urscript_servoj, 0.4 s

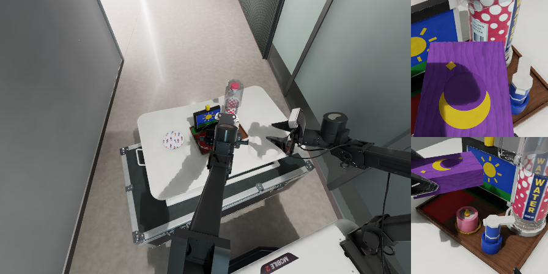R joints 7 85 45 19 -32 -12, 413 -159 173, 71 63 -32, 66 -75 -1, 60. L joints -34 115 86 -3 -5 -2, 494 -4 139, 74 -40 -54, -47 -88 1, 53. Camera 142 209 709, 52 -20 -83, -37 -93 0
servoj([0.1178, 1.4766, 0.7852, 0.3307, -0.5602, -0.2139]) # right
rq_move(81) # right
servoj([-0.5881, 2.0005, 1.4955, -0.0438, -0.0823, -0.0345]) # left
rq_move(101) # left

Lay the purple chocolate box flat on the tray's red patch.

servoj([0.1203, 1.4777, 0.7813, 0.3761, -0.5449, -0.1975]) # right
rq_move(77) # right
servoj([-0.6044, 2.1183, 1.4922, 0.0447, -0.3491, -0.2013]) # left
rq_move(216) # left
